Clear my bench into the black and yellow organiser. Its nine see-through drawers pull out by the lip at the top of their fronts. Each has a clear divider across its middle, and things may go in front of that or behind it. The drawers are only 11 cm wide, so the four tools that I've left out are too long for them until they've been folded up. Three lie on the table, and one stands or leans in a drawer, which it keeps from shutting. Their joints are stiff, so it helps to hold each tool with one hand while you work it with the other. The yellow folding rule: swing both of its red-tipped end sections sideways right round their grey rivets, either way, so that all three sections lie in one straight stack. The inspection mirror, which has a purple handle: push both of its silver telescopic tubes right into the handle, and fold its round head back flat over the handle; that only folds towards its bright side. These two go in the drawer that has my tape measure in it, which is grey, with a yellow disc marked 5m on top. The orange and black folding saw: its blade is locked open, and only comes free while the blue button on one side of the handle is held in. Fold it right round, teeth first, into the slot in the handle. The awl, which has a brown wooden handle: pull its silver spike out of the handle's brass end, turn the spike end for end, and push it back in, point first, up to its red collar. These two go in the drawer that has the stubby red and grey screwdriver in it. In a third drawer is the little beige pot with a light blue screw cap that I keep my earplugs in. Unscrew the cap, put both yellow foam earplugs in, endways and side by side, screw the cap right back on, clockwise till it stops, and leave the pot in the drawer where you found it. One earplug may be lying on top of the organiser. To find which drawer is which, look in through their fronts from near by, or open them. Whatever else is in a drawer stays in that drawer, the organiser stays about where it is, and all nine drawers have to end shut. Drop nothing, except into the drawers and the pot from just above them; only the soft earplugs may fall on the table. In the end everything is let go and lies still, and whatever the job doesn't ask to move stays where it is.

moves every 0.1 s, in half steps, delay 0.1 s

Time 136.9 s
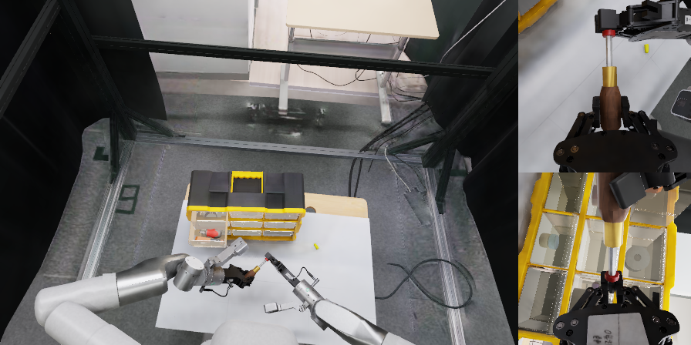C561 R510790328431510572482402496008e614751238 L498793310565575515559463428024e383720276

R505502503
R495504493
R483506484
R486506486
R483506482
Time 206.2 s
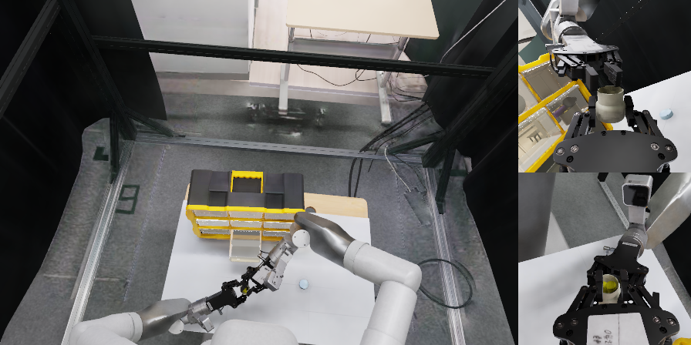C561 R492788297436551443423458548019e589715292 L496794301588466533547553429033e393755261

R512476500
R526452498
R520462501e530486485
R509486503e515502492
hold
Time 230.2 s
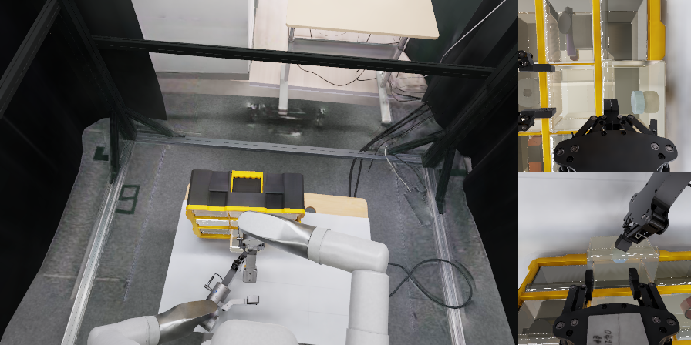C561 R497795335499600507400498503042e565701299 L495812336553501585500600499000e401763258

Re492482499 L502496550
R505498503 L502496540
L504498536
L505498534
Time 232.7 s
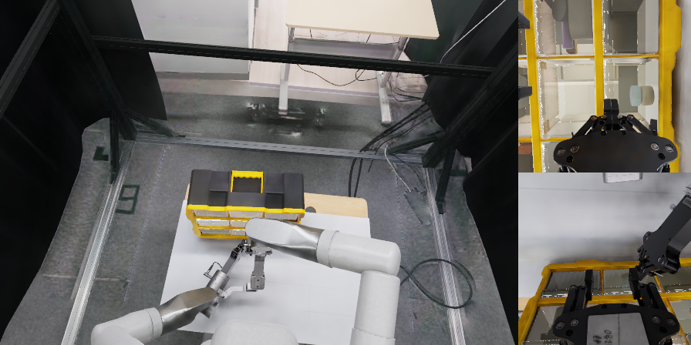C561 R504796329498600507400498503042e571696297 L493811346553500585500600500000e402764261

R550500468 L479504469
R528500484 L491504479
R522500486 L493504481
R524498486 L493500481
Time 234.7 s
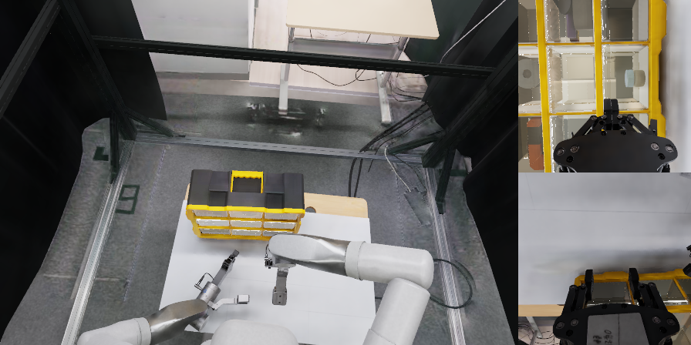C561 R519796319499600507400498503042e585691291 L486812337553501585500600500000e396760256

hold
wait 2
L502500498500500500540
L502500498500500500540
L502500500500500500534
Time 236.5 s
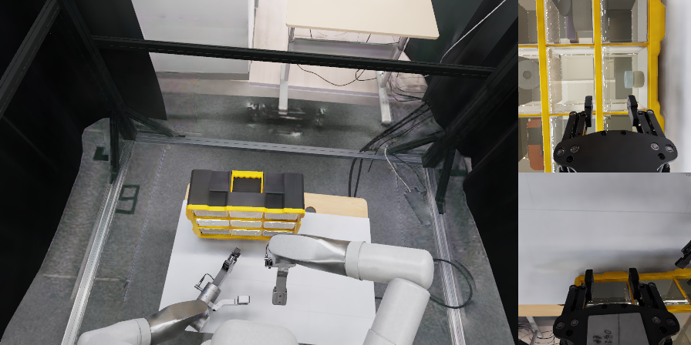C561 R519796319499600507400498503042e585691291 L487812336553501585500600499042e396760256

hold
hold
hold
hold
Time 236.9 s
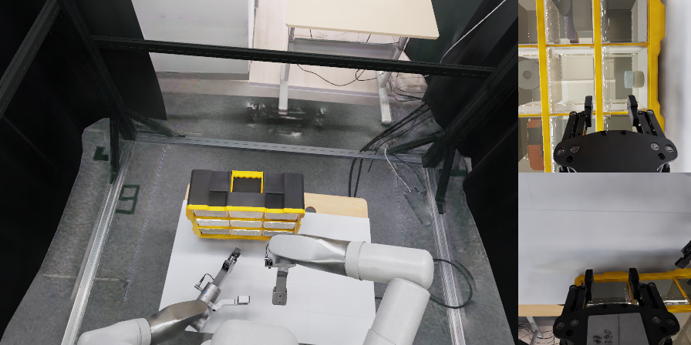C561 R519796319499600507400498503042e585691291 L487812336553501585500600499042e396760256

done
